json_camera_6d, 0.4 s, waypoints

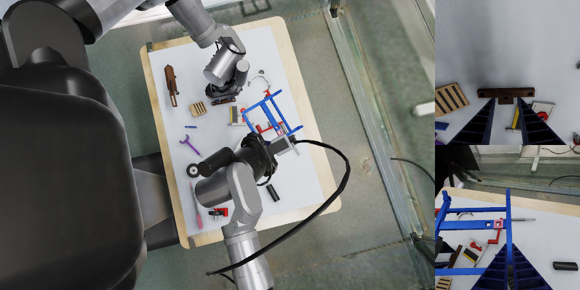R 161 -1 804, 55 -34 76, 51 86 1, 9. L 24 -168 1012, 0 16 99, 98 -21 3, 36. Camera 995, 0 -17 -99
{"right": {"position": [0.161, -0.001, 0.804], "rotation": [0.657, -0.384, -0.649, 0.514, 0.858, 0.012], "gripper": 0.009}, "left": {"position": [0.024, -0.168, 1.012], "rotation": [-0.208, -0.965, 0.158, 0.978, -0.205, 0.034], "gripper": 0.036}}

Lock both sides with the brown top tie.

{"right": {"position": [0.161, -0.001, 0.804], "rotation": [0.656, -0.384, -0.650, 0.514, 0.857, 0.013], "gripper": 0.000}, "left": {"position": [0.024, -0.168, 1.013], "rotation": [-0.209, -0.965, 0.157, 0.978, -0.206, 0.034], "gripper": 0.032}}
